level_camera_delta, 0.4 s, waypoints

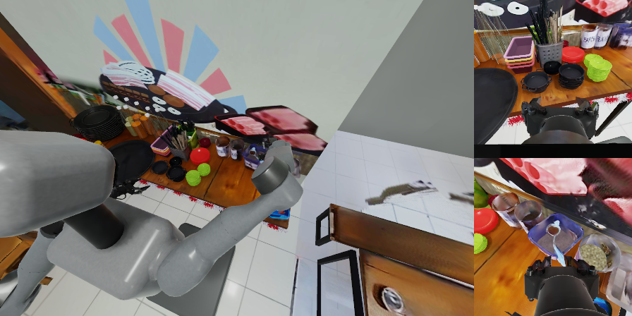R 164 811 634, -14 85 51, 97 3 23, 33. L -580 893 499, 43 59 68, 85 0 -53, 89. Camera 1018, 0 79 62, 100 0 0

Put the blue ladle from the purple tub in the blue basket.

R484519536509484500501
